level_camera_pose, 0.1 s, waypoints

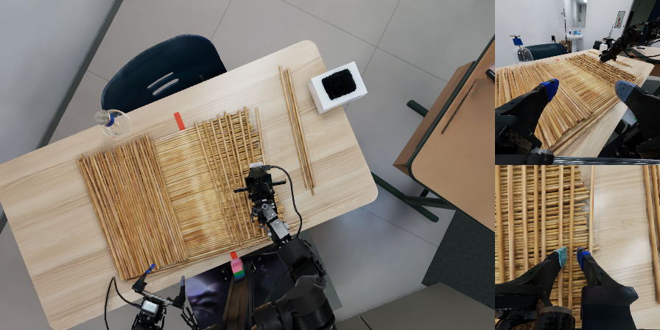R 34 1326 36, -11 77 63, 98 0 18, 14. L -238 1221 -277, 36 -3 93, 93 -3 -36, 91. Camera 1356, 0 100 4, 100 0 0
R508831259489577563598500518014 L441805181536497593593497464091

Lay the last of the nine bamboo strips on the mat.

R510828259489577563598500518013
